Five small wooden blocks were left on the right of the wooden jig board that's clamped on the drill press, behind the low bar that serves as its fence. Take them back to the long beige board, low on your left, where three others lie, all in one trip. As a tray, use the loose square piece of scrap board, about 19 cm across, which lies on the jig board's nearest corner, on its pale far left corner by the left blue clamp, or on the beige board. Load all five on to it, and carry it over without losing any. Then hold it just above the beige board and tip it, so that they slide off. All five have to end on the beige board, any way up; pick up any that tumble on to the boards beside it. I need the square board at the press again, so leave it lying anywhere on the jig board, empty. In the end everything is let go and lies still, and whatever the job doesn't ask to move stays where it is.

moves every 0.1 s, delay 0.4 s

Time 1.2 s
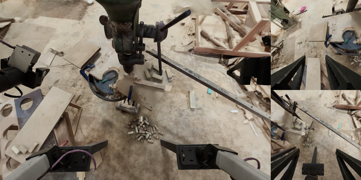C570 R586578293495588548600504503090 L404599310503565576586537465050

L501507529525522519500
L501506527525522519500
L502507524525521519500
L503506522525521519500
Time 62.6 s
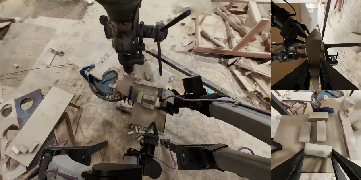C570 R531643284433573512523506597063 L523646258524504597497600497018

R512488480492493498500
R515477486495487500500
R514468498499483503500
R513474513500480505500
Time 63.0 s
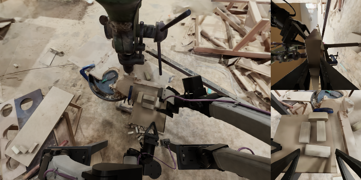C570 R531643284433573512523505597088 L523646258524504597497600497018

R513485520498478506500
R510498512495481505500
R509504512494484504487
R508505514494486504487
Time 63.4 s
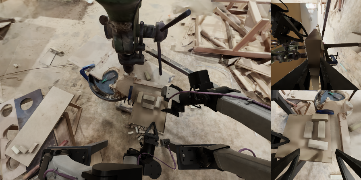C570 R535635285433574506515505599088 L523646258524504597497600497018

R509505526494487504493
R509505519494491504500
R507507517493491503500
R504508517493490502500
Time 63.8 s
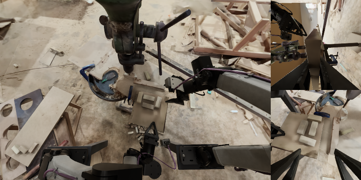C570 R538634294431573496499504600079 L523646258524504597497600497018

R504510524493490501500
R501514526493489499500
R499515524492489498500
R499515516492490497500
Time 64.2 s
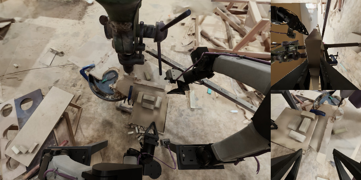C570 R541635305432572490489504599076 L523646258524504597497600497018

R493515513493489496500
R485515511493488495500
R483514510494489495500
R480513505494490495500
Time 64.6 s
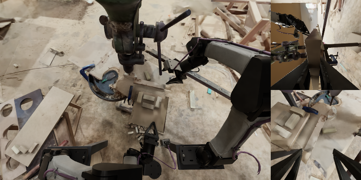C570 R540638320433573486481502598076 L523646258524504597497600497018

R483513498493491495500
R484512498494492495500
R487512496494492496500
R492513492493494496500
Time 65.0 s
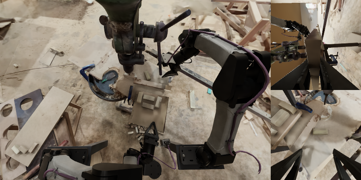C570 R534639329437576482471499596076 L523646258524504597497600497018

R495513491493495496500
R497513489493496496500
R496512490494496496500
R495513490494496497500
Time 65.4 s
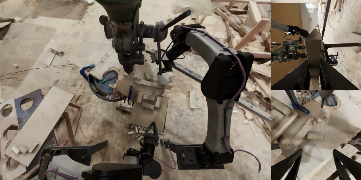C570 R527639334441578479463497593076 L523646258524504597497600497018

R495513491494496497500
R496514491493496497500
R498514490493497497500
R501514489493497497500
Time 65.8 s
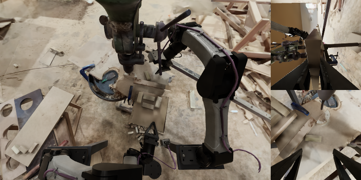C570 R525639334443580479461496592076 L523646258524504597497600497018

R503514488492498497500
R504514489492498497500
R504514489493498498500
R504514489493498498500
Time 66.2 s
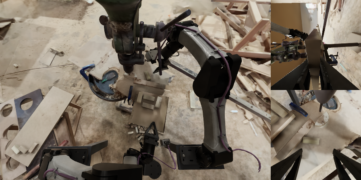C570 R522639335444580479458495591076 L523646258524504597497600497018

R504514488493498498500
R504514489493499498500
R503510493495499498500
R502504496
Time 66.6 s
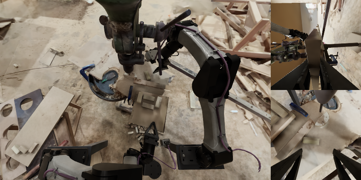C570 R522639335445581478458496591076 L523646258524504597497600497018

hold
R500496501
R499496502
R499496503
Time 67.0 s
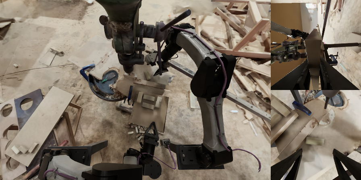C570 R523643332447580472457502590076 L523646258524504597497600497018

R499497502
R500498501
hold
hold
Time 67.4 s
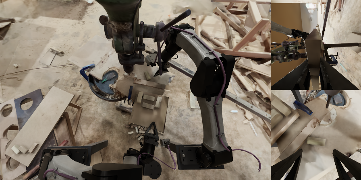C570 R523643331447580471456503590076 L523646258524504597497600497018

R498501503501502502500
R496503506502504504500
R496505505502506504500
R495502506503507505500
R494497505504506505500
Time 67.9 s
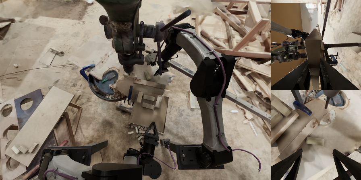C570 R523642332447580472456503590076 L523646258524504597497600497018

R493492506505505506500
R491492506505504505500
R490496505504503505500
R489497505504503504500
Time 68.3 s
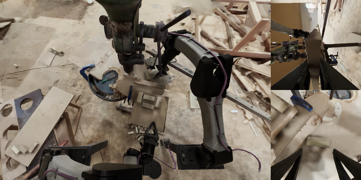C570 R523650329447579470459507591076 L523646258524504597497600497018

R488497504503502504500
R489496503503502503500
R491498502502501503500
R493499501
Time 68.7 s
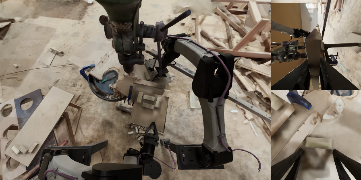C570 R523652329445579472461505592076 L523646258524504597497600497018

R495499500
R496499500
R497499499
R498499499
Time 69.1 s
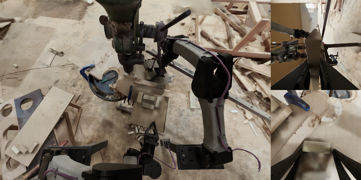C570 R520653329444578474461503592076 L523646258524504597497600497018

R498499499
R498499500
R498499500
hold
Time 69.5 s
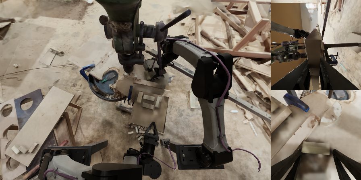C570 R520653329442577474461502592076 L523646258524504597497600497018

hold
hold
R500499501500501499460
R501499501500500499460
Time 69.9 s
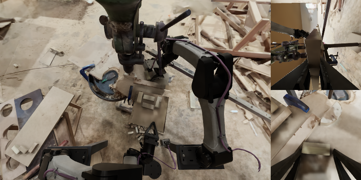C570 R519653329442577474461502592076 L523646258524504597497600497018

R501499501500500499460
R501499501500500499460
R501499501500500500460
hold
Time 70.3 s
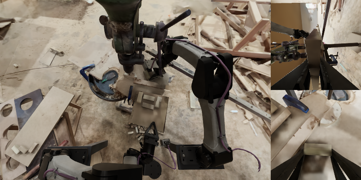C570 R519653329442577475462502592062 L523646258524504597497600497018

hold
R502487500498500499490
R503475499495500499490
R506468506498501502490
R509469510501502506490
R524483503499506507490
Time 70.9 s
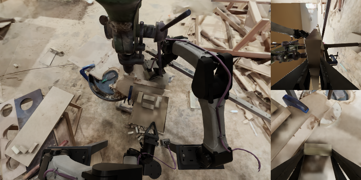C570 R519653329443578474462502592062 L523646258524504597497600497018

R537487501499509508490
R539485502501510509490
R535480500504512510490
R529479493505512509490
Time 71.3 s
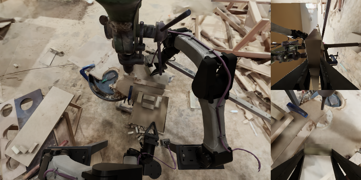C570 R520645332443579476463501593062 L523646258524504597497600497018

R523481490504511509490
R516479485504513507490
R511479480504514506490
R508480479503513506490
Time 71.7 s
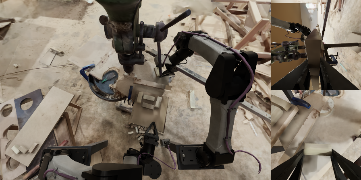C570 R535645329440577479475506597062 L523646258524504597497600497018

R505479480505514505490
R503481478505516504490
R502484473503516504490
R500484473503516503490
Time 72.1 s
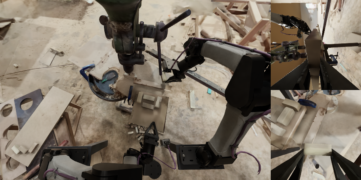C570 R542641319438577485485507599062 L523646258524504597497600497018

R499487475503515503490
R498490470501515502490
R498492478501512502490
R495493477503511501490
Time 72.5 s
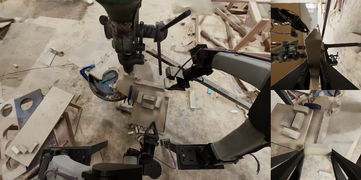C570 R544637307437577494499507600062 L523646258524504597497600497018

R492495474504511501490
R492496473504510502490
R492501480505508503490
R492506489505506503490
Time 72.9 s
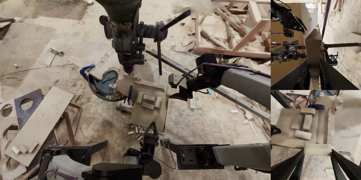C570 R544634296438578502513508599062 L523646258524504597497600497018

R492510493505505503490
R492510498504503503490
R492508504505502503490
R492507507504501503490
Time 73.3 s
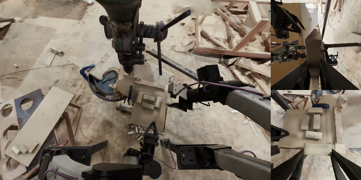C570 R543634285439579507521507598062 L523646258524504597497600497018

R492507505504500503490
R493509504502500503490
R494508503502500503490
R494508502501500503490
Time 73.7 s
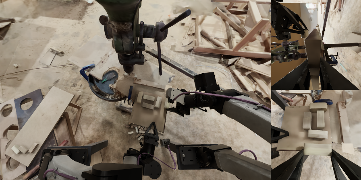C570 R542638281440580510524506597062 L523646258524504597497600497018

R494508501501499503490
R494508501500499503490
R495507501500499503490
R495504502501499503490
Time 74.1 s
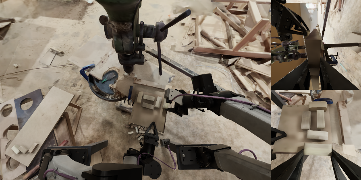C570 R541640282440580511524505597062 L523646258524504597497600497018

R495502502502499503490
R496502501501499503490
R496502501501499503490
R496502501501500503490
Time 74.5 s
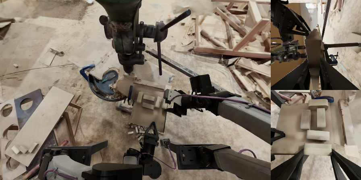C570 R540642281440580510524506597062 L523646258524504597497600497018

R496502501501500503490
R496500500501499503490
R496498501500499503490
R497498500
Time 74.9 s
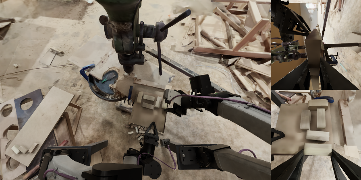C570 R540642282440580510524506597062 L523646258524504597497600497018

R498499500
hold
hold
hold
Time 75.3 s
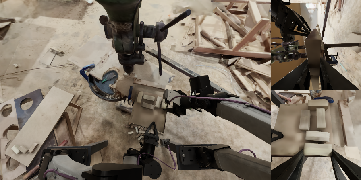C570 R539643282439579511524505597062 L523646258524504597497600497018

hold
R501501501501500500527
R501502501501500500527
R506494490496497499524
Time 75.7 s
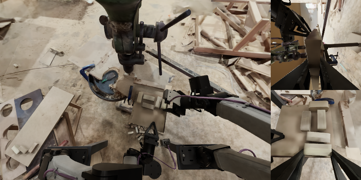C570 R539643282438578510524506597062 L523646258524504597497600497018

R512486477491494497500
R520475480494495498500
R526465488499496499500
R523469492502497500500
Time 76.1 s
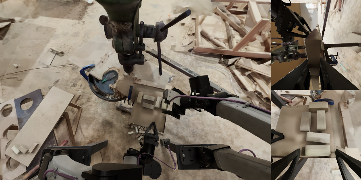C570 R539643282437577510523506597087 L523646258524504597497600497018

R526472490501497500500
R530476487500498500500
R533476488500500500500
R532475489501500500500 L499497500500500502490
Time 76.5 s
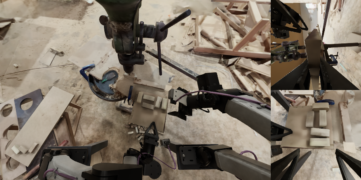C570 R545635280438578508522507597088 L523646258524504597497600497018

R529475487501499500500 L499494500501500503490
R519482487 L498482500
R508488488500497500500 L497469500500499500490
R500493488499496500500 L490458502500498497490
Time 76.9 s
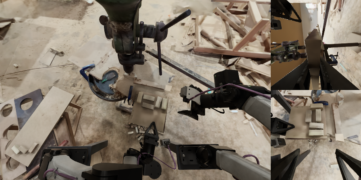C570 R554629280438578511525506597088 L523646258524504597497600497018

R498494491 L483455504500496495490
R499494493 L471464507500495496490
R499494494 L462474509501494499490
R500495496 L462481510501494500490
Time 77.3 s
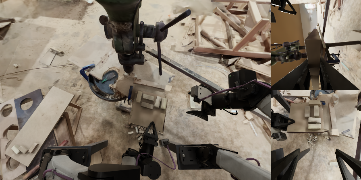C570 R561625279438578513526505597088 L522643259524504597494600497018

R500497497 L461483511501493499490
L460481511501493497490
L462480510500493497490
L460481511500492497490
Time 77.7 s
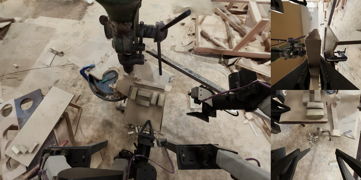C570 R561624278438578511524505597088 L514632260522503597497600497018

L459483511501492497490
L459489511501493499490
L457493511501492500490
L457490511500491499490
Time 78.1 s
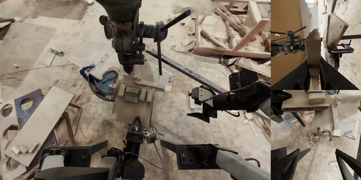C570 R560624277438577510523506597088 L502627263517503598496600497018

L460488510501491497490
L458491511500490498490
L456498513500490501490
L457499513500490501490
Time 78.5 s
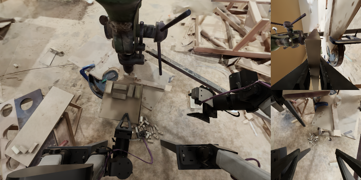C570 R560624277438577510523506597088 L489625266511503599494600497018

L458501515500487501490
L459502518500485500490
L465501516500486499490
L465502520499484499490
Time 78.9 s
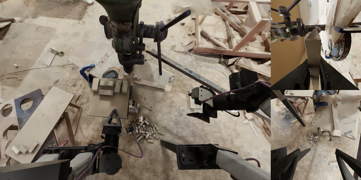C570 R560624277438577510523506597088 L476622270503503600496600497018

L466504523499482499490
L474504518499486499490
L477505519500485499490
L477505522500484497490
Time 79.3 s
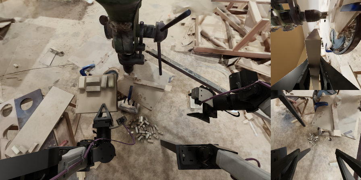C570 R560624277438577510523505597088 L464622276489504599497600496018

L469507526501480496490
L463511525501479497490
L474513514500486500490
L474514511500487500490
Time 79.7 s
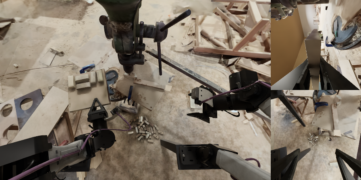C570 R560624277438577511523505597088 L455622283472505596500600495018

L471512512502486498490
L474510511502487497490
L469513510502486498490
L469514510502486497490
